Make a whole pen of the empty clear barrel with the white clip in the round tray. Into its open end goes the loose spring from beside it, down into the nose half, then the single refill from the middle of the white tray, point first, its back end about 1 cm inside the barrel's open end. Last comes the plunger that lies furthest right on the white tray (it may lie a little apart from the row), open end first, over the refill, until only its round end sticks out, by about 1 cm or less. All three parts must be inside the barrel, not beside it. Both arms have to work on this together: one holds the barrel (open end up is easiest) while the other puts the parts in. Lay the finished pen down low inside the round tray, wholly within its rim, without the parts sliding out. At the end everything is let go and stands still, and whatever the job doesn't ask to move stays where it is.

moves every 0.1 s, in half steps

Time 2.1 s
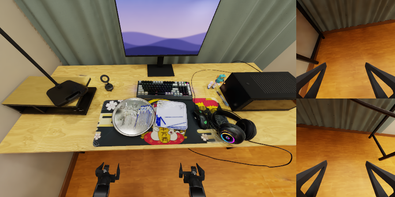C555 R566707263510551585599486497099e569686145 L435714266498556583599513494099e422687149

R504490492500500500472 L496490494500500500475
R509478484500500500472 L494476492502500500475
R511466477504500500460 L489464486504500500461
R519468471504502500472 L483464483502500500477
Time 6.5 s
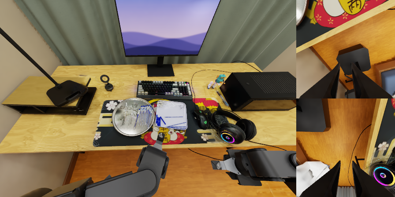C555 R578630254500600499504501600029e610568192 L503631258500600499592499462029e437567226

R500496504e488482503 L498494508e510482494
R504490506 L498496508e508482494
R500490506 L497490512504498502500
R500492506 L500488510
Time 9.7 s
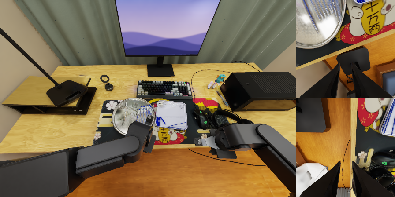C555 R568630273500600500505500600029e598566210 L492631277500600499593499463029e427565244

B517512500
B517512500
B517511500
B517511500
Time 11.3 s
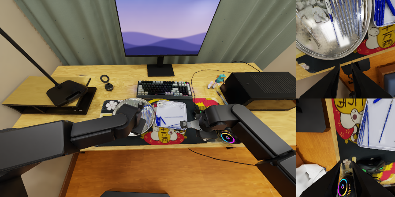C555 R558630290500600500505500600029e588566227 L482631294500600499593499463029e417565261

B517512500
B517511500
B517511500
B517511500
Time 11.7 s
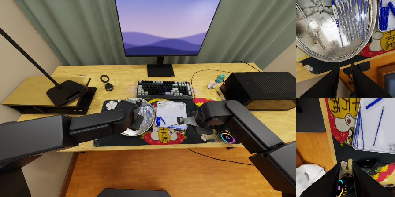C555 R556630294500600500505500600029e585566232 L480631298500600499593499463029e415565265

B517511500
B517511500
B517511500
B517511500
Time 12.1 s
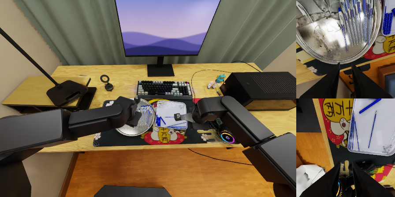C555 R553630299500600500505500600029e583566236 L477631303500600499593499463029e412565269

B517512500
B517512500
B517512500
B517511500
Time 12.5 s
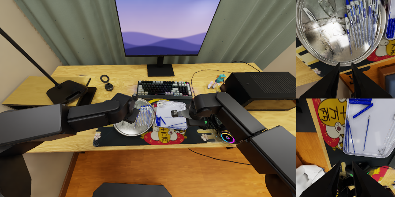C555 R551630303500600500505500600029e581566240 L475631307500600499593499463029e410565274

B517511500
B517511500
B517511500
B518511500
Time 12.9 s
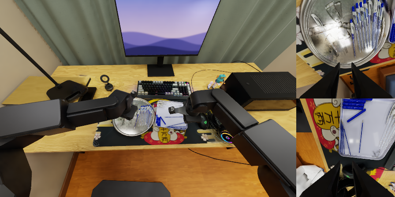C555 R548630307500600500505500600029e578566244 L472631311500600499593499463029e407565278

B518511500
B518512500
B517512500
B517512500
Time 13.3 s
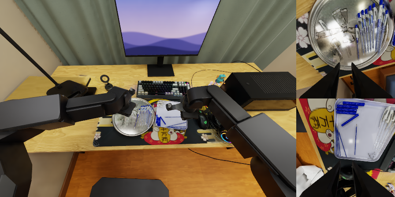C555 R546630311500600500505500600029e576566249 L470631316500600499593499463029e405565282

B517511500
B517511500
B517511500
B517511500
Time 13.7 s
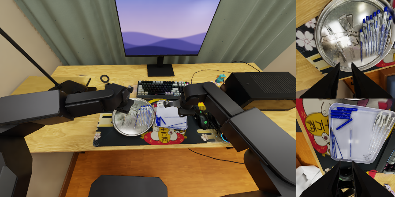C555 R543630316500600500505500600029e573566253 L468631320500600499593499463029e402565287

B517511500
B517511500
B513509500
B509506500
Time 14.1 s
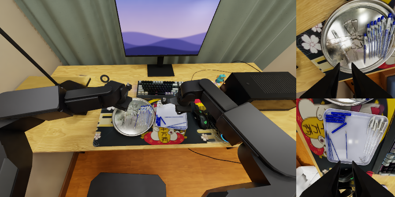C555 R541630320500600500505500600029e571566257 L465631324500600499593499463029e400565290

B505504500
hold
hold
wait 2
L500516508502486500500
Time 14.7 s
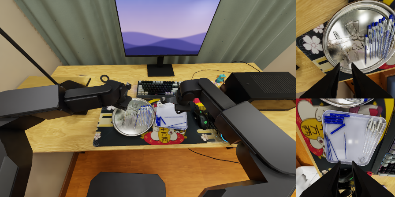C555 R540630320500600500505500600029e570566258 L464631325500600500594500465029e400566291

L501530514502474500500
L505538512498472500500
L508544506494476500500
L506532502496484500500
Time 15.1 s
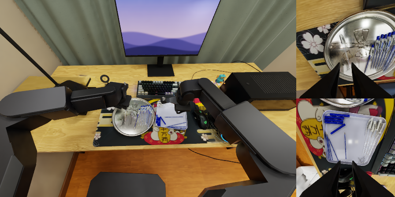C555 R540630320500600500505500600029e570566258 L464636328499600501598501482029e402569293

L506522502498484498500
L506520502498482498500
L510524500498484498500
L510520496498490498500
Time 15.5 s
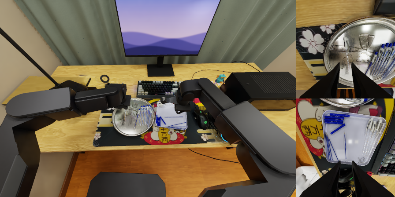C555 R540630320500600500505500600029e570566258 L463639330498600502600502494029e403572294

L512516493496488496500
L510518496498482496500
L512522497498482498500
L512518493496490498500
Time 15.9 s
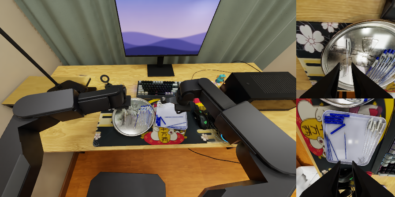C555 R540630320500600500505500600029e570566258 L463641330499600502600501506029e404575295

L510508494
L508502496
L508504496
L508504496
L508504496
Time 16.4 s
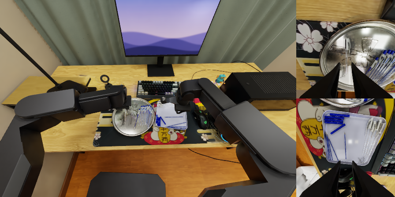C555 R540630320500600500505500600029e570566258 L464641330499600501600501507029e405575295

L506504496
L504504496
L502502498
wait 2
L502508498498502500500
L502512496
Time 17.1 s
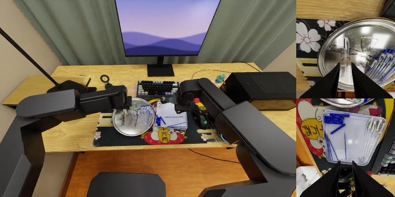C555 R540630320500600500505500600029e570566258 L465642329500600500600500506029e405576295

L500514496
L498516498
L498514498
L500512498
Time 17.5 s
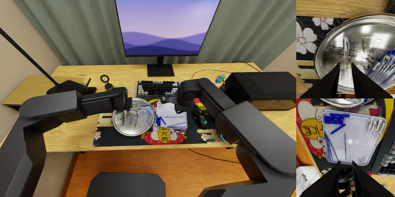C555 R540630320500600500505500600029e570566258 L465645329500600499600500506029e405578296

L498512500
L498512500
L498514500
L498516500
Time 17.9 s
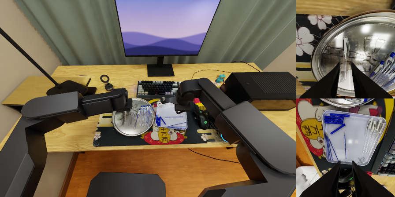C555 R540630320500600500505500600029e570566258 L465647329500600499600500506029e405580296

L498518500
L500500500
L500500500500500500500
hold
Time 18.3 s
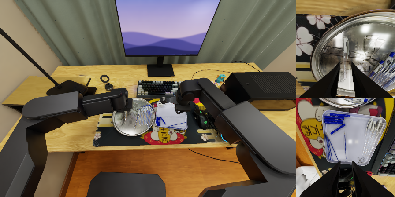C555 R540630320500600500505500600029e570566258 L465647329501600499600499506029e405580296

hold
hold
L498500502502500500471
L498502502500500500471
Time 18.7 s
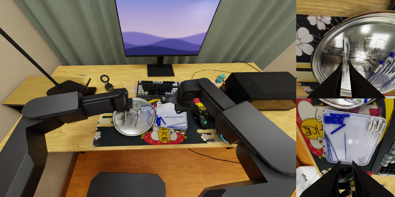C555 R540630320500600500505500600029e570566258 L465647329501600500600499507012e405580296

L498502500500500500484
L498502502500500500493
L498502500500500500493
L498502502500500500493
L498500500
L498498500
L498488500
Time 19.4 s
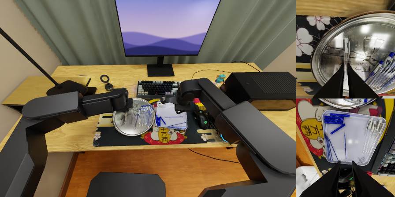C555 R540630320500600500505500600029e570566258 L465647329501600500600499506008e405580296

L498478500
L498456502
L498438502
L498444508506500502493
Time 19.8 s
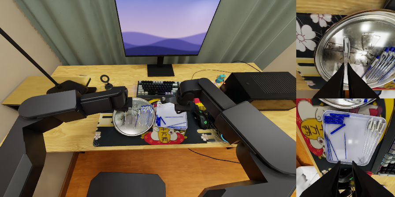C555 R540630320500600500505500600029e570566258 L466642328501600498600499506008e405577295

L498466510506500502493
L496490504
L496492502
L498494502
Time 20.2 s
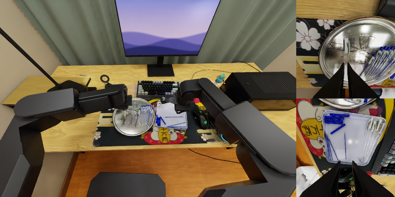C555 R540630320500600500505500600029e570566258 L465640329501600499600499506008e405575295

L498494502
L498494502
L500492502
L500492502
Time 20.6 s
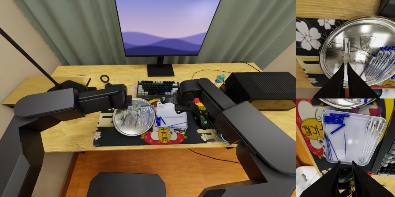C555 R540630320500600500505500600029e570566258 L465639329500600499600500506008e405574295

L500494502
hold
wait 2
R496492500498482500500 L488490493504506496493
R490484500498466498500 L475480487508512492493
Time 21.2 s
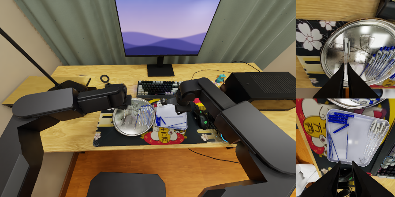C555 R540629319500600498495502600029e570565259 L464638329501600501600499505008e403574294

R472480511502464500500 L465472478507516488493
R463482512502464500500 L467470474507516486493
R448488508500462502500e465488528 L471472469509518486493
R442496507500462500500e463490530 L470474467509518486493
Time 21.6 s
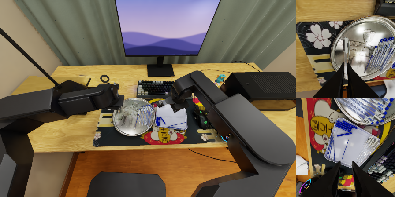C555 R533625320501600499469501595029e565564263 L457633326510599507599490496008e389574293

R430528503500464498500 L470474467507518486493
R454528504500478500500 L483484477504512492493
R474500491492488504500 L495494484502506496493e480516501
R465476488490480502500e442404499 L493484476500510494493
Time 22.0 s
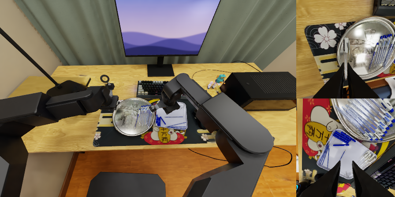C555 R526632321500600498457502590029e561566268 L453633324515598510599486490008e380576291

R472438501502480498500e442388491 L497476470496510492493e472494491
R432440503504470500500e436418503 L481462485508510492493
R426488497500464494500 L477468483510512490493
R441520489494472496500 L475484481508510490493
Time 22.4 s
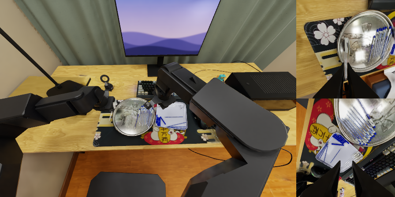C555 R516622323501600502442499582029e551552267 L450628322521597511597481484008e373576289

R433518489494472502500 L479486479506510490493
R432518495496470500500 L481488475506514490493
R427518489494472500500 L479488477506512492493
R423522489496470498500 L477490479506510492493
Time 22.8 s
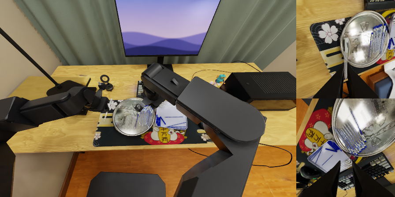C555 R504622323501600502429499570029e544553272 L445624320527595514595477477008e365577285

R426522493496468500500e447490522 L479488477508512490493
R432524491494472502500e441478515 L479490477506510490493
R442522491496470492500 L477496475504510490493
R434508497500468496500 L477498473504514490493
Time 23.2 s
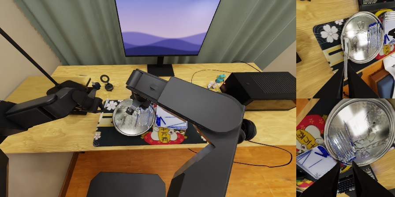C555 R490626324499600500416499554029e534550275 L441621317534593517591472470008e357578281

R442510495500474496500 L477500475504510492493
R440516493500472496500e438482507 L475498477504510490493e455532474
R438518499500468498500e438486507 L479496473505514488493e453536472
R456512500500474494500 L477500479504508492493
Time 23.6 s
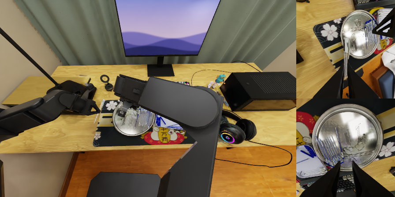C555 R478628324500600500407500536029e523548277 L436619314541590517587468463008e349582276

R448520494498472498500 L473498477506510492493
R450522500500468498500 L475494475508514490493
R462520494498478498500 L475500479504506492493
R466524496500478496500e481520517 L479502479504506492493
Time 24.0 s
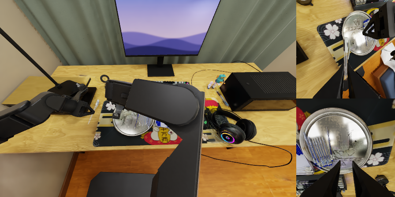C555 R469630324501600502402501519029e515548278 L432617312546587519583465457008e342584270

R470526499498474498500e489526519 L485500475504512492493
R461534488492476502500 L475500477504510492493
R472538491496480500500 L479500481504506494493
R480532493498484500500 L487504481502506494493
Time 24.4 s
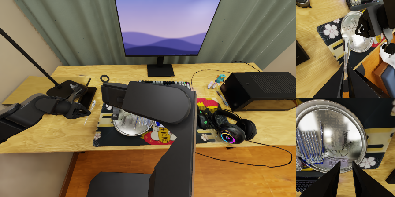C555 R463633325500600502400499503029e512550280 L428616310551584519579463452008e337586265

R492532492496490498500 L491504480502508496493
R496532492494490498500 L489506484
R492532490496488498500e503532518 L491504486502504496493e487522487
R492532492496490498500e505534518 L493504484502506496493e487524487
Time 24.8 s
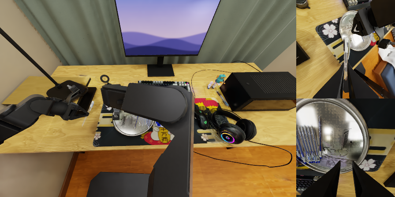C555 R462636325501600503400501497029e512552281 L427615309554582518576461449008e335588263

R483534485492490502500 L491506486
R492524490496492500500 L491504488502502498493
R498516492 L496504490
R498514492 L497506488
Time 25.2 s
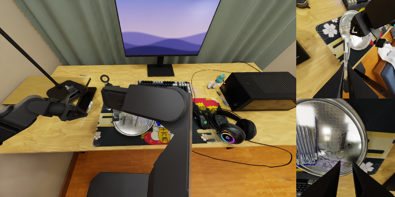C555 R460637325500600502400500493029e512555283 L425615308555581518576460448008e333589261

R500514492 L500508490
R500514492 L502506490
R500514492 L500506494
R498512494
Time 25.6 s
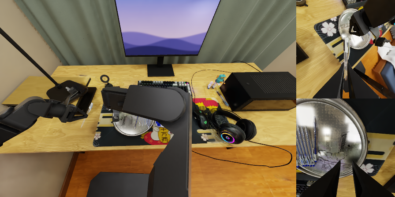C555 R460638324500600501400500493029e512555283 L426616307555581517575460447008e333590261

R500508496
hold
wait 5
R500504498
R500510494500502500500
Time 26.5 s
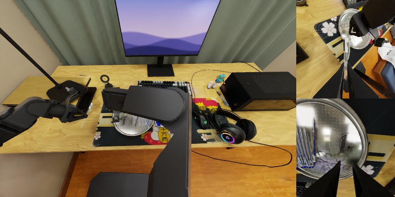C555 R460640324500600500400500493029e512556283 L426616307555581518575460447008e333590261

R500510492
R498510490
R498510492500502500500
R498510492e510518508
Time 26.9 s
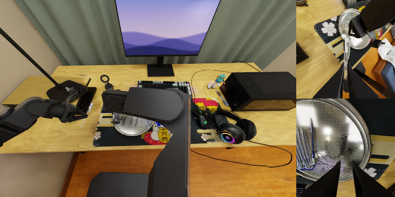C555 R461642323502600502400502494029e512558284 L426616307555581518575460447008e333590261

R496512490e510520510
R496512496
R502508498
R502506502
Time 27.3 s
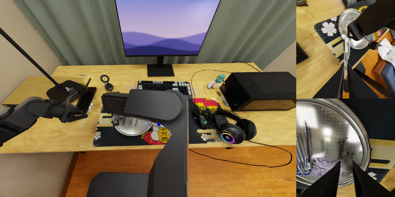C555 R460645322502600500400502493029e513561286 L426616307555581518575460447008e333590261

R502508502
R502510502
R502508502
R504508502
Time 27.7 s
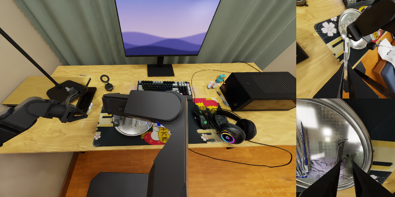C555 R459647322501600500400501493029e513562286 L426616307555581518575460447008e333590261

R504508502
R504512502
R500500500
R500500500500500500500
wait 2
R502500506
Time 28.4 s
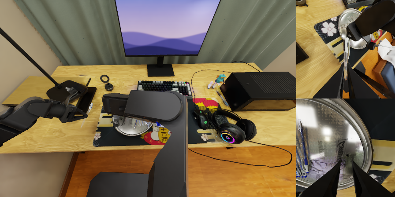C555 R459647322501600501400501493029e513562286 L426616307555581518575460447008e333590261

R502500510
R502500510
R502500508
R502500508500502500476
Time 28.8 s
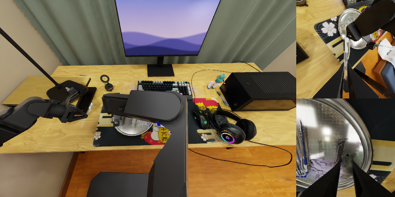C555 R459647322501600501400501492024e513562286 L426616307555581518575460447008e333590261

R502500508500502500476
R504500508502502500488
R504500508
R504500506
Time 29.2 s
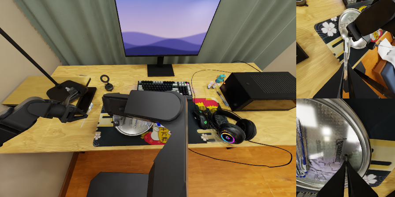C555 R459647322501600501400501492004e513562286 L426616307555581518575460447008e333590261

R504500504
R502498504
R502496502
R502486502
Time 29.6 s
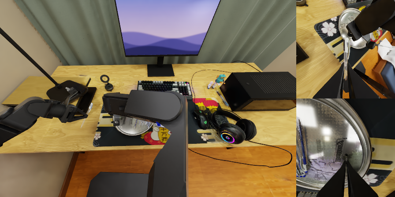C555 R459647323501600501400501492004e513562286 L426616307555581518575460447008e333590261

R500476500
R500454502
R500434504
R498440508
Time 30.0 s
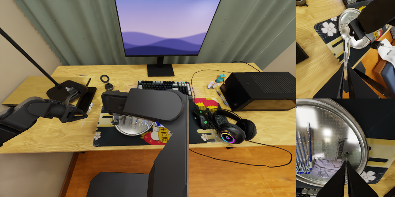C555 R460642322501600499400501492004e513560285 L426616307555581518575460447008e333590261

R498462508
R498484500
R498486500
R496488498
R496488498
R498488498
R498488500
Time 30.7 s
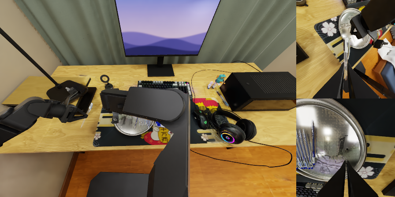C555 R460640323501600501400502493004e512557284 L426616307555581518575460447008e333590261

R496490500
R498494498
hold
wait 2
R500512498
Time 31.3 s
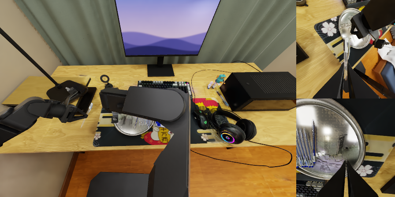C555 R459639323501600502400501492004e513557284 L426616307555581518575460447008e333590261

R500526498
R500536496
R500542492
R500540490494500498500
